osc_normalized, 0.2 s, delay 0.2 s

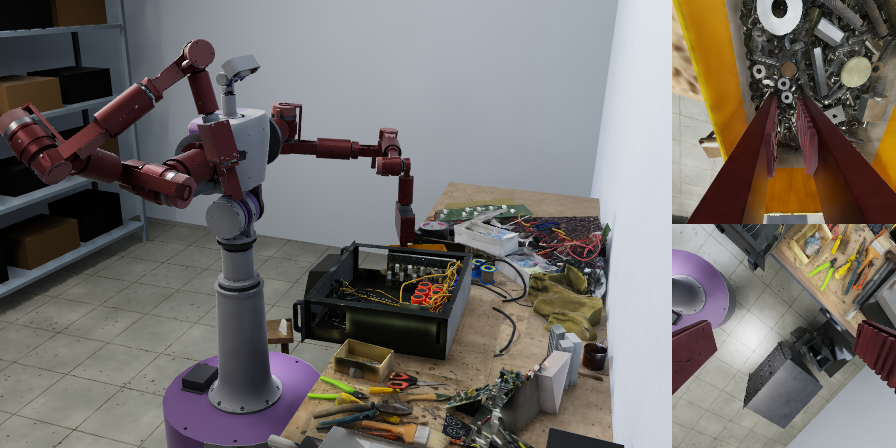R 262 -470 413, 26 -1 -97, 64 -75 18, 92. L 493 195 29, 0 0 -100, 35 -94 0, 12. Camera 946 -1676 835, -32 88 -34, 94 34 0

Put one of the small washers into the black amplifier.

[0.000, 0.000, 0.000, 0.000, 0.000, 0.000, -0.99, 0.001, 0.000, -0.010, 0.000, 0.000, 0.000, 0.75]
